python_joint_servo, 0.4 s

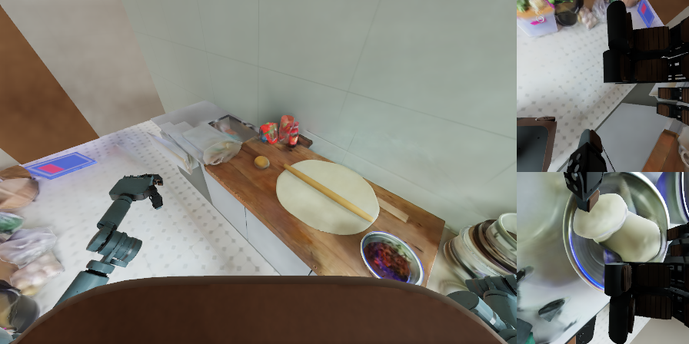R joints 120 -72 144 38 -83 -119 -71, -68 -746 35, 5 1 -100, 94 -32 5, 125, tips -78 -49 122, -115 -188 105, -93 -205 98, -14 -82 63, 5 -92 53. L joints -86 -68 -82 105 -150 28 -43, 501 428 123, -11 2 -99, 87 49 -9, 110, tips -77 58 117, -102 181 108, -78 194 104, -12 82 61, 8 91 52. Torso joints 156. Base. Camera 60 2 717, 71 -1 -71, 0 -100 0
right.servo_j([2.086, -1.254, 2.521, 0.658, -1.446, -2.081, -1.232])
right.gripper.move(0.125)
right.move_thumb(-0.078, -0.049, 0.122)
right.move_index(-0.115, -0.188, 0.105)
right.move_middle(-0.093, -0.205, 0.098)
right.move_ring(-0.014, -0.082, 0.063)
right.move_little(0.005, -0.092, 0.053)
left.servo_j([-1.508, -1.188, -1.429, 1.828, -2.617, 0.487, -0.754])
left.gripper.move(0.110)
left.move_thumb(-0.077, 0.058, 0.117)
left.move_index(-0.102, 0.181, 0.108)
left.move_middle(-0.078, 0.194, 0.104)
left.move_ring(-0.012, 0.082, 0.061)
left.move_little(0.008, 0.091, 0.052)
torso.move(0.156)
base.move(0.000, 0.000, 0.000)

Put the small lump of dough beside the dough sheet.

right.servo_j([2.086, -1.252, 2.526, 0.647, -1.444, -2.078, -1.221])
right.gripper.move(0.128)
right.move_index(-0.115, -0.187, 0.106)
right.move_middle(-0.092, -0.204, 0.099)
left.gripper.move(0.112)
left.move_thumb(-0.076, 0.058, 0.117)
left.move_little(0.008, 0.091, 0.053)
